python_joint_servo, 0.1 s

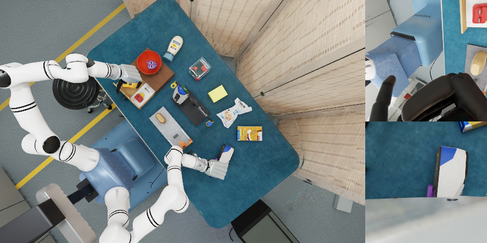R joints 87 -87 10 -74 58 90 -37, 461 -312 146, 32 16 -93, 52 -85 3, 77, tips -32 57 140, -35 147 137, -30 80 72, -46 83 66, -64 89 60. L joints -46 -38 -60 -92 -113 56 163, 351 259 293, -60 -43 -68, 79 -17 -59, 90, tips 36 49 139, 37 155 135, 32 81 71, 49 85 65, 65 90 57. Camera 438 -59 1235, 2 3 -100, 78 -63 -1
right.servo_j([1.516, -1.516, 0.168, -1.289, 1.004, 1.568, -0.643])
right.gripper.move(0.077)
right.move_thumb(-0.032, 0.057, 0.140)
right.move_index(-0.035, 0.147, 0.137)
right.move_middle(-0.030, 0.080, 0.072)
right.move_ring(-0.046, 0.083, 0.066)
right.move_little(-0.064, 0.089, 0.060)
left.servo_j([-0.800, -0.671, -1.050, -1.605, -1.980, 0.985, 2.844])
left.gripper.move(0.090)
left.move_thumb(0.036, 0.049, 0.139)
left.move_index(0.037, 0.155, 0.135)
left.move_middle(0.032, 0.081, 0.071)
left.move_ring(0.049, 0.085, 0.065)
left.move_little(0.065, 0.090, 0.057)

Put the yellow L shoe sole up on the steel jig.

right.servo_j([1.496, -1.521, 0.172, -1.271, 1.011, 1.560, -0.638])
right.gripper.move(0.084)
right.move_thumb(-0.032, 0.058, 0.140)
right.move_middle(-0.029, 0.080, 0.072)
left.gripper.move(0.096)
left.move_thumb(0.036, 0.050, 0.139)
left.move_index(0.038, 0.154, 0.135)
